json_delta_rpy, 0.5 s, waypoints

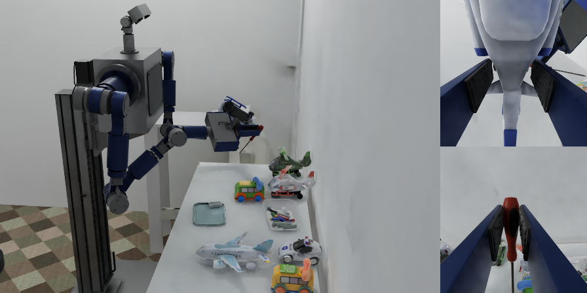R 473 -82 313, 91 40 -7, 33 -82 -47, 17. L 424 107 286, 28 -77 57, -42 -64 -65, 45. Camera 524 -1775 868, -10 93 -34, 99 11 0

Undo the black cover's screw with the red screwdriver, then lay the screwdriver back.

{"right": {"position": {"x": -19.2, "y": 4.9, "z": 76.4}, "rotation": {"roll": 32.3, "pitch": -9.6, "yaw": -9.1}, "grip": 0.00}, "left": {"position": {"x": 0.1, "y": -0.2, "z": -0.2}, "grip": 0.00}}
